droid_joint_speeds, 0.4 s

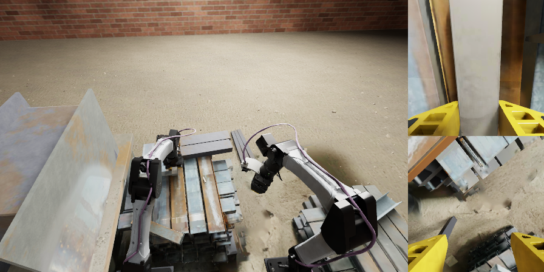R joints 14 88 76 -70 -8 -43, 282 -185 164, 10 17 -98, 85 -53 -1, 59. L joints -11 139 115 -59 -2 -14, 488 186 20, 13 1 -99, 5 -100 0, 32. Camera -110 63 858, 70 -4 -71, -7 -100 -1

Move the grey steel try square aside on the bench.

[0.00, 0.00, 0.00, 0.00, 0.00, 0.00, 0.37, 0.00, -0.01, -0.01, 0.00, 0.01, 0.00, 1.00]
